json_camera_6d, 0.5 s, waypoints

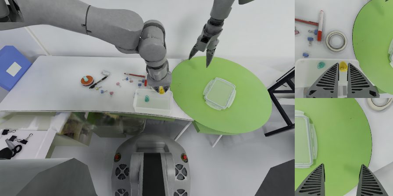R 318 -226 738, 6 47 88, -80 -50 32, 106. L 76 -42 627, 19 33 92, 98 -3 -19, 26. Base. Head 0 57. Camera 608, 0 -54 -84
{"right": {"position": [0.318, -0.226, 0.738], "rotation": [-0.595, 0.727, -0.342, -0.801, -0.503, 0.324], "gripper": 0.106}, "left": {"position": [0.076, -0.042, 0.627], "rotation": [0.037, -0.942, 0.334, 0.982, -0.028, -0.189], "gripper": 0.026}, "base": [0.000, 0.000, 0.000], "head": [0.000, 1.003]}

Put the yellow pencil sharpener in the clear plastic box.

{"right": {"position": [0.318, -0.226, 0.738], "rotation": [-0.596, 0.727, -0.343, -0.801, -0.504, 0.324], "gripper": 0.108}, "left": {"position": [0.081, 0.006, 0.680], "rotation": [0.049, -0.942, 0.331, 0.980, -0.018, -0.196], "gripper": 0.015}, "base": [0.000, 0.000, 0.001], "head": [0.000, 1.003]}
